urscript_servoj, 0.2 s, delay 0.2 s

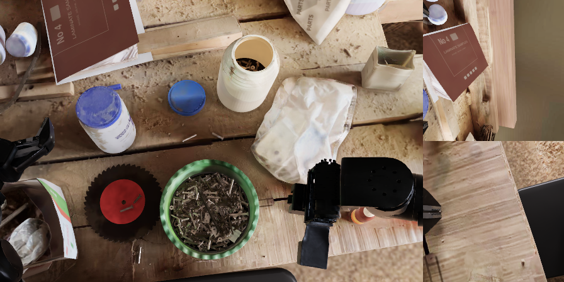R joints -73 -60 113 -127 32 0 66, 277 -185 26, -1 0 -100, 27 96 0, 3. L joints 0 10 25 -145 -1 71 -46, 462 317 282, 92 -30 -27, -30 -95 3, 107. Camera 191 23 898, 29 -3 -96, -10 -99 0
servoj([-1.2805, -1.0558, 1.9740, -2.2168, 0.5520, 0.0049, 1.1443]) # right
rq_move(248) # right
servoj([0.0012, 0.1740, 0.4379, -2.5352, -0.0259, 1.2395, -0.7967]) # left
rq_move(0) # left

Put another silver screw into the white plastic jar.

servoj([-1.4262, -1.1043, 1.8075, -2.3361, 0.2901, 0.1643, 1.3112]) # right
rq_move(255) # right
